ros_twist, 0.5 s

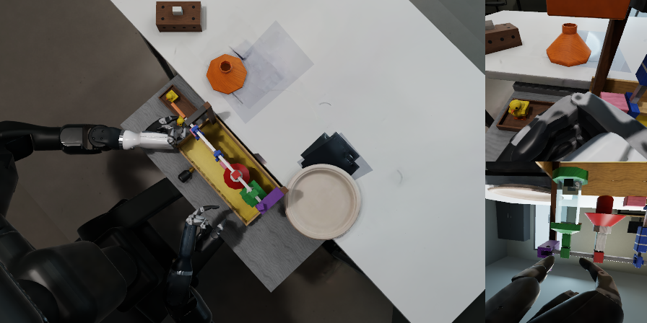R 367 -61 123, 98 -11 -17, 10 99 -7, 31, tips -13 84 178, -16 135 188, -23 87 125, -40 84 125, -57 84 116. L 430 226 29, 90 20 -39, 23 -97 2, 18, tips 21 99 169, 22 144 174, 26 104 118, 46 107 114, 62 108 107. Camera 437 -63 1102, 6 8 -100, 80 -61 0

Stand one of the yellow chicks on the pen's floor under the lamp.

right_twist: {linear: {x: 0.000, y: 0.000, z: 0.000}, angular: {x: 0.00, y: 0.00, z: 0.00}}
right_gripper: {position: 0.035}
right_thumb: {thumb_x: 0.000, thumb_y: 0.000, thumb_z: 0.000}
right_index: {index_x: 0.000, index_y: 0.000, index_z: 0.000}
right_middle: {middle_x: 0.000, middle_y: 0.000, middle_z: 0.000}
right_ring: {ring_x: 0.000, ring_y: 0.000, ring_z: 0.000}
right_little: {little_x: 0.000, little_y: 0.000, little_z: 0.000}
left_twist: {linear: {x: -0.064, y: -0.154, z: 0.022}, angular: {x: -0.04, y: 0.06, z: -0.25}}
left_gripper: {position: 0.000}
left_thumb: {thumb_x: 0.000, thumb_y: 0.000, thumb_z: 0.000}
left_index: {index_x: 0.000, index_y: 0.000, index_z: 0.000}
left_middle: {middle_x: 0.000, middle_y: 0.000, middle_z: 0.000}
left_ring: {ring_x: 0.000, ring_y: 0.000, ring_z: 0.000}
left_little: {little_x: 0.000, little_y: 0.000, little_z: 0.000}
